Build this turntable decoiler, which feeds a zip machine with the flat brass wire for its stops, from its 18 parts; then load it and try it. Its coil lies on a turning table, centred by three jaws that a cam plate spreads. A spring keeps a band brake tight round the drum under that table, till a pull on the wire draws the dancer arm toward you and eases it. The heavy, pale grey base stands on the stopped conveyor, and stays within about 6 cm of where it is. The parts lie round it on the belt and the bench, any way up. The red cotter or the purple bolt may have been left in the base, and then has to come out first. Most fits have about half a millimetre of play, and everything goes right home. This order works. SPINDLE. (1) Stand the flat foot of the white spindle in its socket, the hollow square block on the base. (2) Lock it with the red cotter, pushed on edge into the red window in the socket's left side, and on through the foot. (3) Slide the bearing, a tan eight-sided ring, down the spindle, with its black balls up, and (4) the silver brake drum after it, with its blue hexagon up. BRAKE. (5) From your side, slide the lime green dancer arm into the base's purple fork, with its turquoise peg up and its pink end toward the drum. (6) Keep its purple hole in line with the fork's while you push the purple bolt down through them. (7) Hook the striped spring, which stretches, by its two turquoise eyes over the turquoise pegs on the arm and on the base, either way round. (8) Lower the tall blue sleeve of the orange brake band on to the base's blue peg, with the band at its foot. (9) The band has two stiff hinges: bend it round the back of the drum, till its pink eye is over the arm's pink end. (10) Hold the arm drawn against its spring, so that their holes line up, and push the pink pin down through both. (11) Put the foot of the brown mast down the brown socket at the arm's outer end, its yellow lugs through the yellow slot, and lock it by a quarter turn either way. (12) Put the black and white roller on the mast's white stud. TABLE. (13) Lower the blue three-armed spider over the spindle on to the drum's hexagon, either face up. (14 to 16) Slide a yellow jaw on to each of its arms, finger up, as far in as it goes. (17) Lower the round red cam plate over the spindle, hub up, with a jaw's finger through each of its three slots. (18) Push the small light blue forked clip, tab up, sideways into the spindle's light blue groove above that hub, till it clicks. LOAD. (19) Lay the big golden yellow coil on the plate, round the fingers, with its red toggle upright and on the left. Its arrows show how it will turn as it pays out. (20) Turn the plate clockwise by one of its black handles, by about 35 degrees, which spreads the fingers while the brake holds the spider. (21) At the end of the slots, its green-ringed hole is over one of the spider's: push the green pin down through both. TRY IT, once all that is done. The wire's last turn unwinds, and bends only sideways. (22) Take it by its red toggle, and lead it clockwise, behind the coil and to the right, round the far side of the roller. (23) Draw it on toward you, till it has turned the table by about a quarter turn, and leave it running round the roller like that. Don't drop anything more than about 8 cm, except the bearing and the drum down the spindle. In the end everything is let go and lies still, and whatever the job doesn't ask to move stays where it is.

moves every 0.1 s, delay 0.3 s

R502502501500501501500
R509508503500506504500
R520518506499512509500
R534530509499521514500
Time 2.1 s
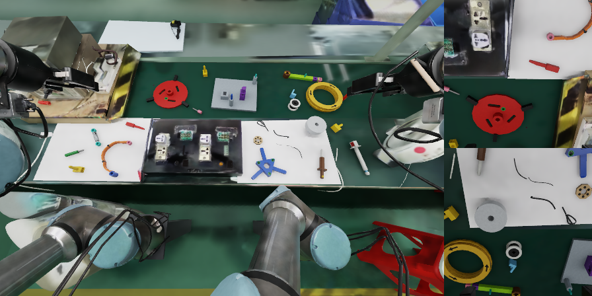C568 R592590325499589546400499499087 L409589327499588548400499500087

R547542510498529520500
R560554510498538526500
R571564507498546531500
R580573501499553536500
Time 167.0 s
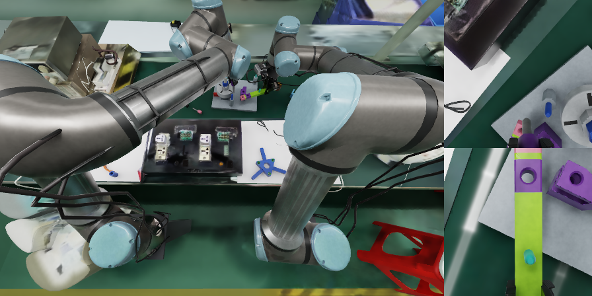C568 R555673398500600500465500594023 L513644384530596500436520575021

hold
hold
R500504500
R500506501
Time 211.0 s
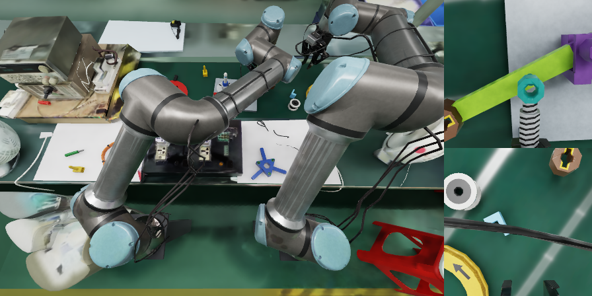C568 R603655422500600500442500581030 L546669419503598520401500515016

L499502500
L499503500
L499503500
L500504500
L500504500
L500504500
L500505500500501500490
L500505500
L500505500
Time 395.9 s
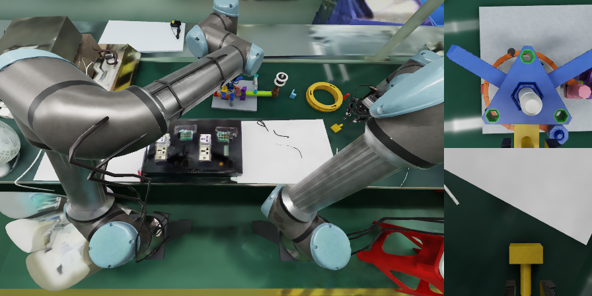C568 R650676357486599492449500586024 L503655391500600499599500487032

L501475501
L501474501
L500475500
L500474500
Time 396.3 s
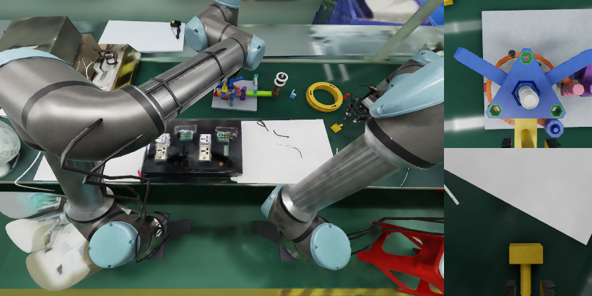C568 R650676357486599492449500586024 L503650391500600499599500487032

L500474500
L500473500
L501473500
L501473500
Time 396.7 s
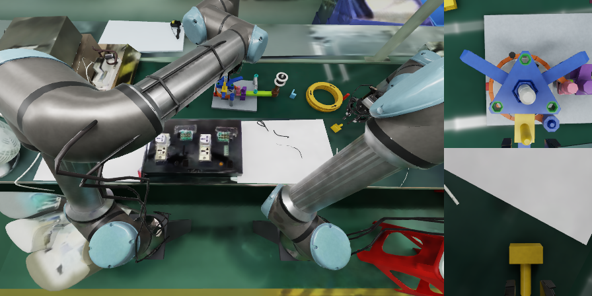C568 R650676357486599492449500586024 L503644391500600499599500487032

L501479500
L500479500
L500478500
L500477500
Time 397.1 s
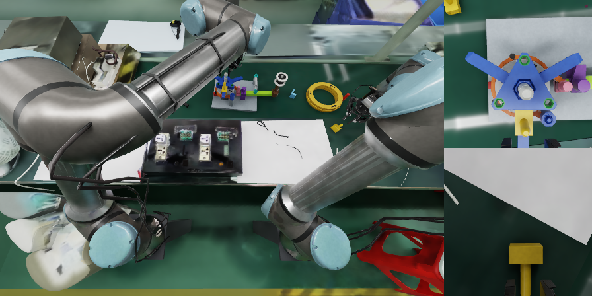C568 R650676357486599492449500586024 L503638391500600499599500487032

L500481501
L500487501
L501491500
L500495500
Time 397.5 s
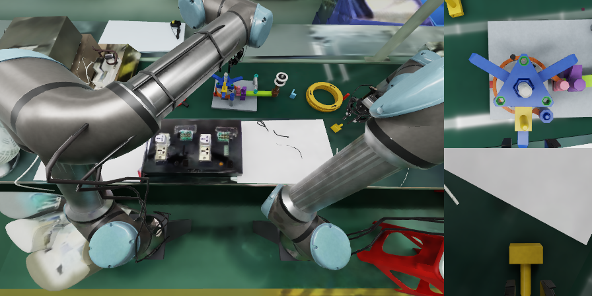C568 R650676357486599492449500586024 L503634391500600499599500487032

L500497500
L500497500
L500498500
L500498500
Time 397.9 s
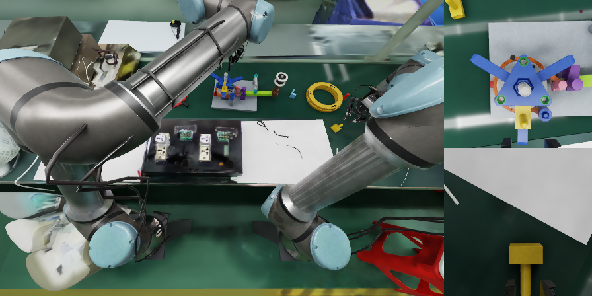C568 R650676357486599492449500586024 L503631391500600499599500487032

hold
hold
hold
hold
hold
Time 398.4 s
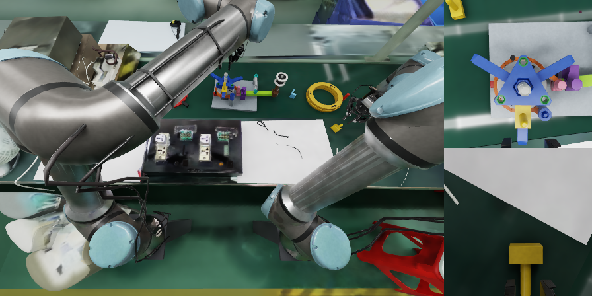C568 R650676357486599492449500586024 L503631391500600499599500487032

L499505508500499500500
L494518530500496500500
L485539560500493500500
L471564591500489501500
L474557579500490501500
L460575594500488501500
L447589600501486500500
L454575581500489500500
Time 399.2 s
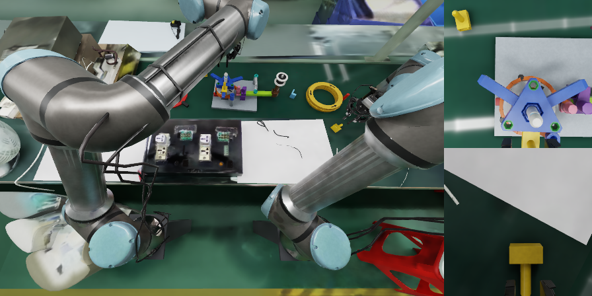C568 R650676357486599492449500586024 L500637403500600499600500492032

L445583582501488500500
L444581572500489500500
L450571559500491500500
L462553541500493500500
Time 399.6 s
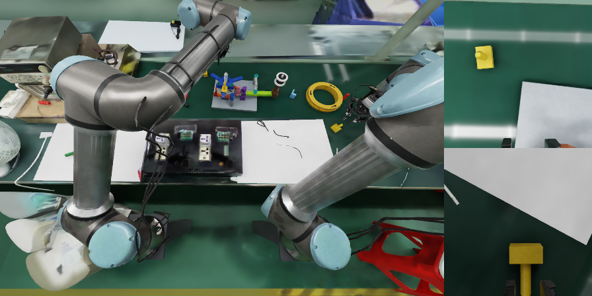C568 R650676357486599492449500586024 L490655425500600500600500502032

L476535525500496500500
L486520513
L493512506
L497507503
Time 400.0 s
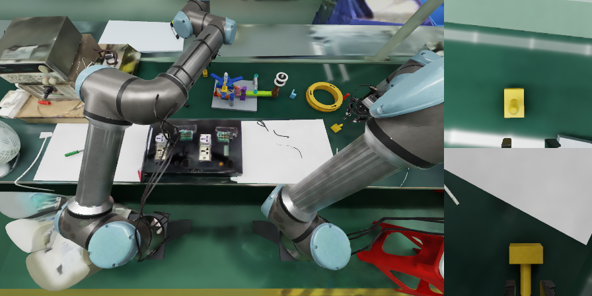C568 R650676357486599492449500586024 L478671439500600500599500510032

L498505501
L499504501
L500502500
hold
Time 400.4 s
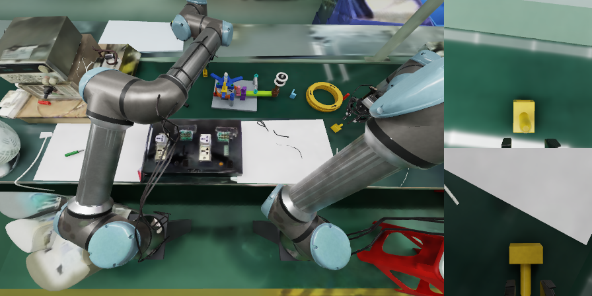C568 R650676357486599492449500586024 L476674442500600500599500512032

hold
hold
hold
L500505502500500500505
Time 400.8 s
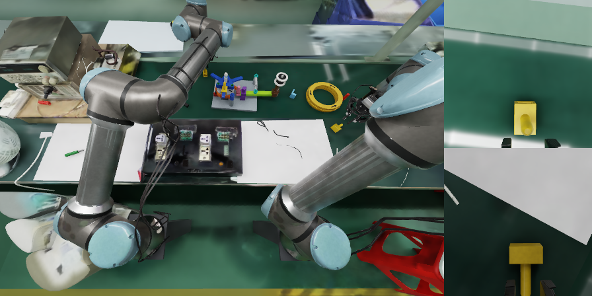C568 R650676357486599492449500586024 L476675442500600500599500512032

L500511504500500500505
L500516506500500500505
L499519507500500500505
L499519507
L498518506
L499517506
